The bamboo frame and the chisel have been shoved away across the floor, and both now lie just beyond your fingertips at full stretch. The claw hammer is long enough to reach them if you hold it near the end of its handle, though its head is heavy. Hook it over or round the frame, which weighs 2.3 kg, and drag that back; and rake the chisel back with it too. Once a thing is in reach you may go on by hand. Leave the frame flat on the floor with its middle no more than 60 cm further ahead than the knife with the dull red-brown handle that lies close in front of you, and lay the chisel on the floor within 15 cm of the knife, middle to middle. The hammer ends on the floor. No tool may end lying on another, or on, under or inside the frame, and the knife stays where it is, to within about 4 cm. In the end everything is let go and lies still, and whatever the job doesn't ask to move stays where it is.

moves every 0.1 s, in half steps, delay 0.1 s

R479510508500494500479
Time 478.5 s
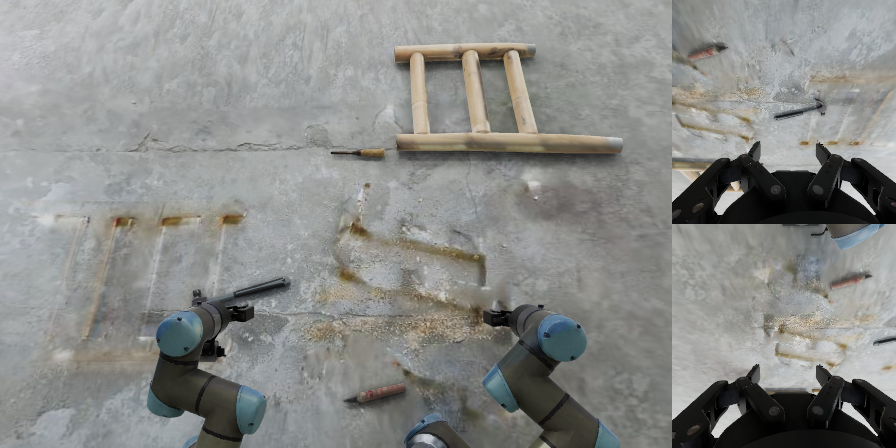C561 R591783344501589545400500503088 L422782348501588548400501501087

R458518518502486502479
R420538534504474504481
R397548544505466507500
R376558550505458507500
R374556552503458506500
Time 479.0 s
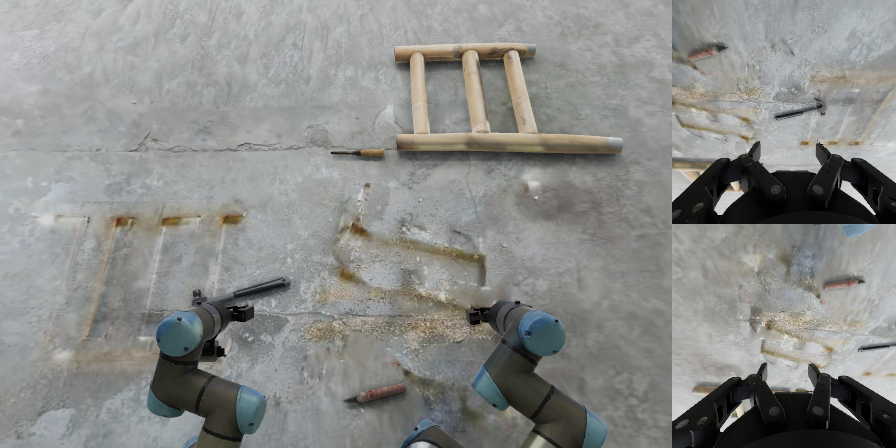C561 R574791351489588547402497482067 L422782348501588548400501501087

R372558551503458506500
R372558551503458506500
R372560551505458509500
R372560551505456507500
R372560551505458507500
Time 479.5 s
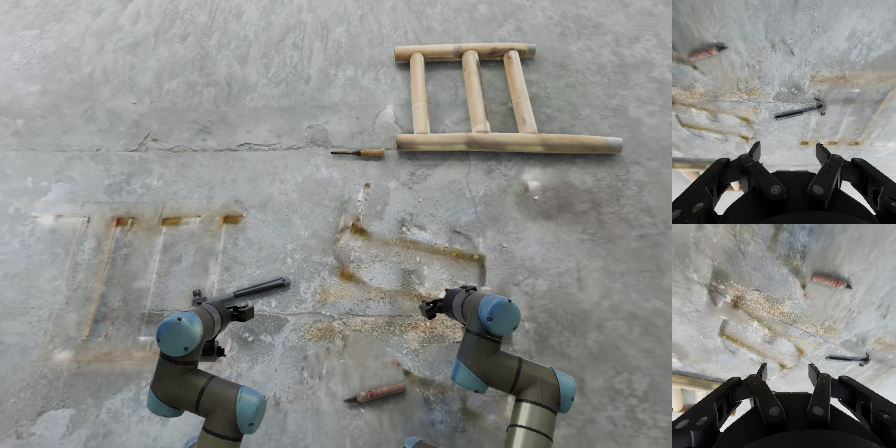C561 R548803362471585543412494454067 L422782348501588548400501501087

R372558549505458507500
R372558549505458509500
R372560549505456507500
R374558552505456507500
R374556552505458507500
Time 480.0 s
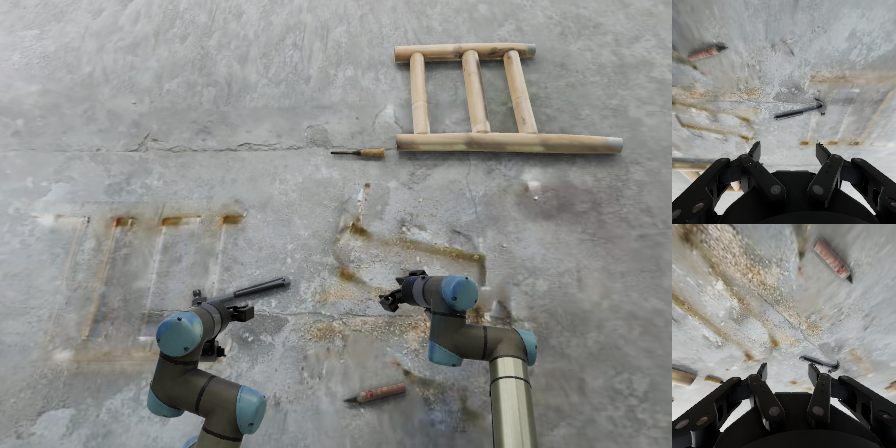C561 R519816373453582534433492427067 L422782348501588548400501501087

R374556552505458507500
R372556549505458507500
R372558551505458507500
R372558549505458507500
R372558551505458507500
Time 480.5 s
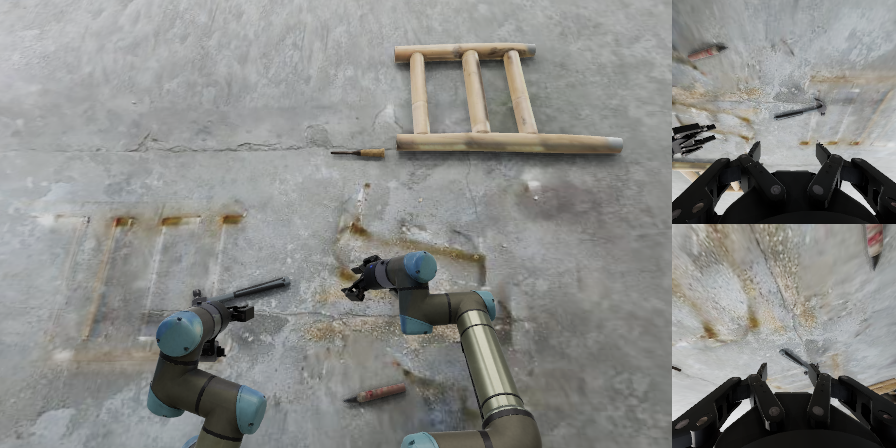C561 R487831386439577518464493407067 L422782348501588548400501501087

R372556549505456507500
R374558550505456507500
R374558550505456507500
R374560550505458507500
R374560550503458506500
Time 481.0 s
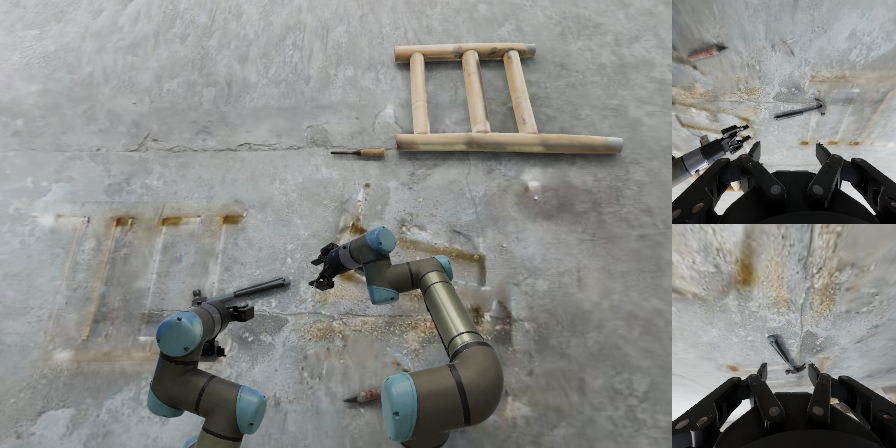C561 R459844398432574499498496400067 L422782348501588548400501501087

R377568546503460506500
R381574546505460507500
R404590535504468504500
R427602527504476504500
R465592513500488502500
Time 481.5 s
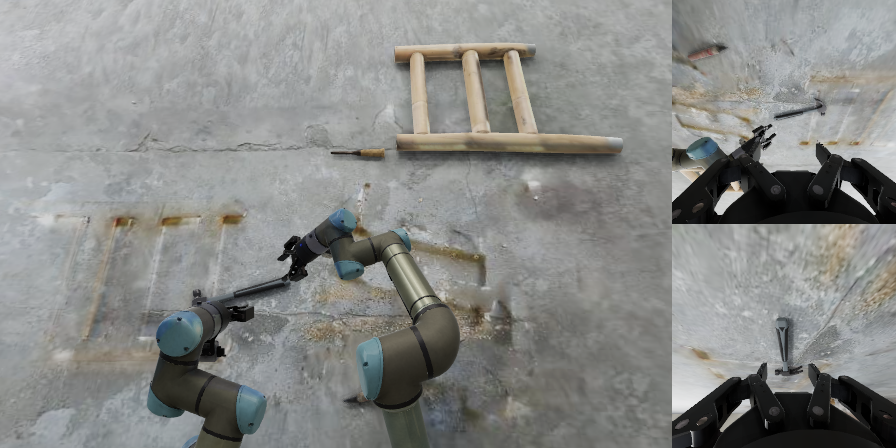C561 R436859407432571483524499403067 L422782348501588548400501501087

R483572506
R498536500
R500516500
hold
hold
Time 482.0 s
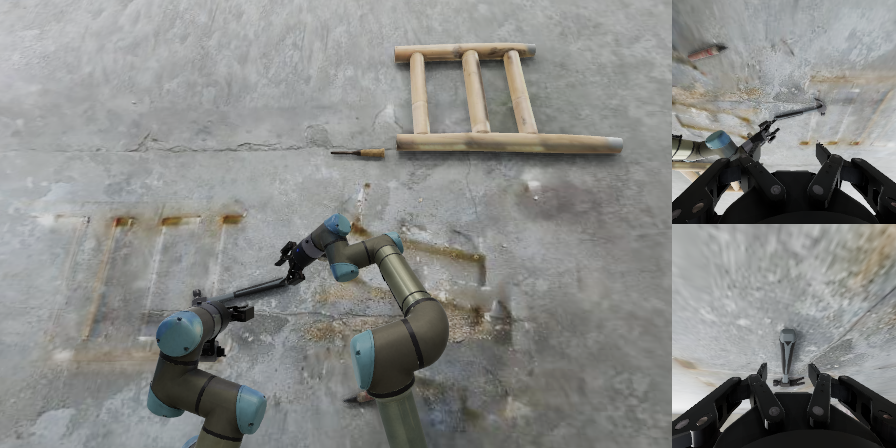C561 R433870408432571481527500404067 L422782348501588548400501501087

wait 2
R479516494
R457528488
R461552490
R480562496502502500500
R498558500
R498542498
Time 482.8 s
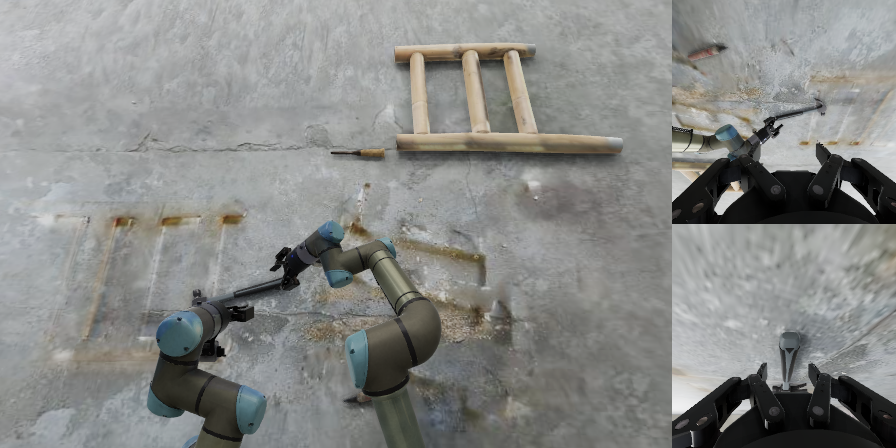C561 R428879406432571481527500404067 L422782348501588548400501501087

R500528498
R500524500
R500514500
R500508500
hold
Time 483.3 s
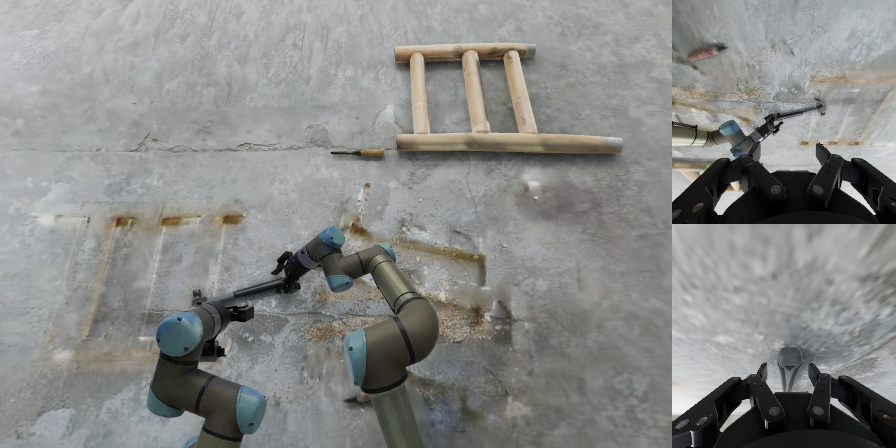C561 R428885406432571481527500404067 L422782348501588548400501501087

hold
R500502500500500498460
R500502500500500498460
R498502500500500500460
R498500500500500500460
